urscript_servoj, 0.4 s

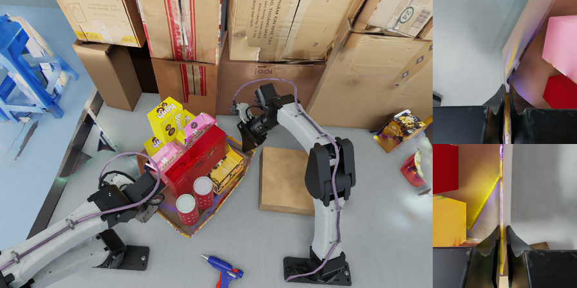R joints 22 125 106 -59 -33 -29, 379 -77 78, -4 56 -82, 80 -47 -37, 6. L joints -42 50 35 -58 -17 -95, 141 204 77, 40 4 -91, 76 -57 31, 3. Camera -98 15 901, 51 1 -86, 6 -100 3
servoj([0.3767, 2.1831, 1.8418, -1.0269, -0.5712, -0.5081]) # right
rq_move(238) # right
servoj([-0.7372, 0.8702, 0.6070, -1.0162, -0.3007, -1.6640]) # left
rq_move(245) # left

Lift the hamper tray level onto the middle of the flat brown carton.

servoj([0.3755, 2.1689, 1.8380, -0.9991, -0.5692, -0.4981]) # right
rq_move(255) # right
servoj([-0.7312, 0.8704, 0.6119, -0.9944, -0.3054, -1.6658]) # left
rq_move(255) # left
